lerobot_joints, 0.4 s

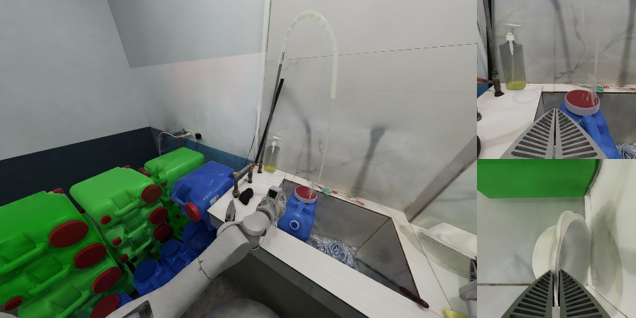R joints -70 8 67 -94 101 -20 12, 267 -792 107, 65 -76 1, 0 0 -100, 7. L joints 44 13 49 -117 -22 37 23, 548 -194 143, 78 -54 -31, -57 -82 0, 0. Base. Camera 49 24 637, 87 0 -50, 0 -100 0
{"right_j1.pos": -69.6, "right_j2.pos": 8.4, "right_j3.pos": 66.9, "right_j4.pos": -94.0, "right_j5.pos": 101.2, "right_j6.pos": -19.6, "right_j7.pos": 12.2, "right_grip.pos": 6, "left_j1.pos": 43.8, "left_j2.pos": 13.2, "left_j3.pos": 48.6, "left_j4.pos": -116.9, "left_j5.pos": -21.6, "left_j6.pos": 37.3, "left_j7.pos": 22.7, "left_grip.pos": 0, "forward.pos": 0.0, "left.pos": 0.0, "turn_left.pos": 0.0}

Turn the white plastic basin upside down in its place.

{"right_j1.pos": -69.7, "right_j2.pos": 8.3, "right_j3.pos": 66.8, "right_j4.pos": -94.5, "right_j5.pos": 101.4, "right_j6.pos": -19.4, "right_j7.pos": 10.1, "right_grip.pos": 38, "left_j1.pos": 43.8, "left_j2.pos": 13.2, "left_j3.pos": 48.6, "left_j4.pos": -116.9, "left_j5.pos": -21.6, "left_j6.pos": 37.3, "left_j7.pos": 22.7, "left_grip.pos": 0, "forward.pos": 0.0, "left.pos": 0.0, "turn_left.pos": 0.0}
